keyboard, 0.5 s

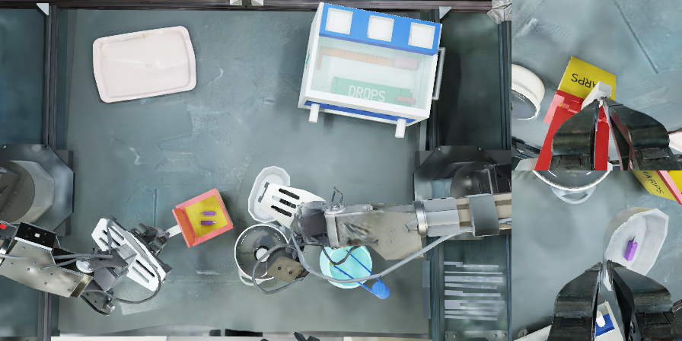R 76 715 -14, -22 97 12, -88 -25 40, 3. L -160 752 -85, 31 94 14, -78 17 61, 0. Camera 861, 3 100 6, 100 -3 0

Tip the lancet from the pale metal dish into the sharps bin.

R> a40 s30 k4 q19 j3 x3
